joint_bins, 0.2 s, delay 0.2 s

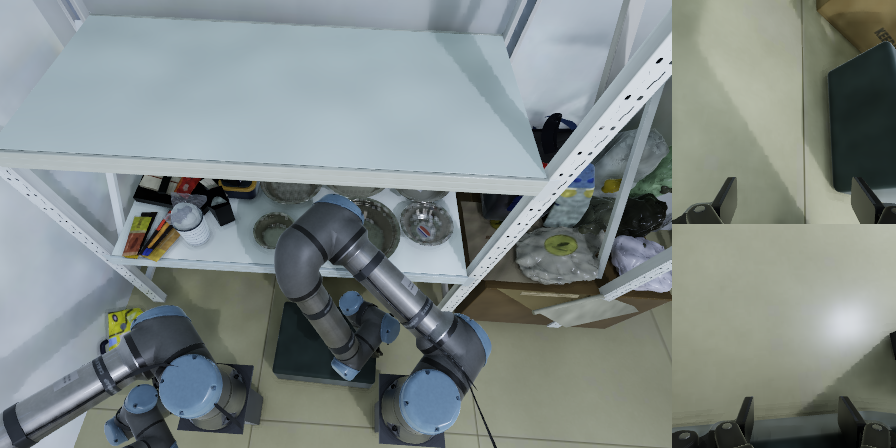R joints -37 -161 -141 6 85 148, 229 -212 -314, -19 -40 -90, -98 11 15, 63. L joints 43 -169 -137 -16 87 119, 85 377 -316, 57 -54 -61, 1 -74 67, 80. Camera -88 -47 1029, 52 2 -85, 6 -100 2

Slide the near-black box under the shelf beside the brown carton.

132 127 128 134 131 132 219 132 126 130 127 128 130 233
